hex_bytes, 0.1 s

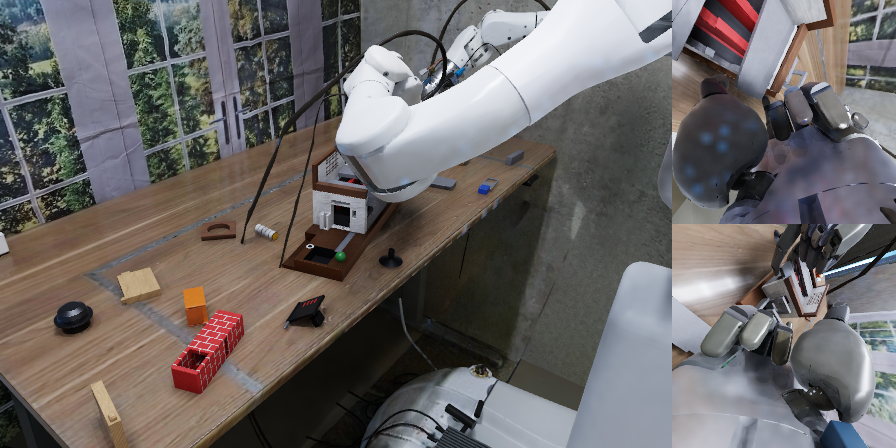R 139 367 1180, -32 17 -93, 25 -94 -25, 67, tips -78 -122 231, -78 -203 231, -38 -144 129, -10 -143 128, 2 -156 117. L 121 446 1041, -49 85 18, 38 2 92, 58, tips -72 129 225, -70 200 225, -30 148 125, -9 148 127, 6 160 114. Camera 550, 0 48 88, 100 0 0

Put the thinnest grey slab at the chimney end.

80080080080080080043E8008008008008008008008008008008008008008008007FE7FD7B68008008005C1800800800800800800800800800800800800800800800
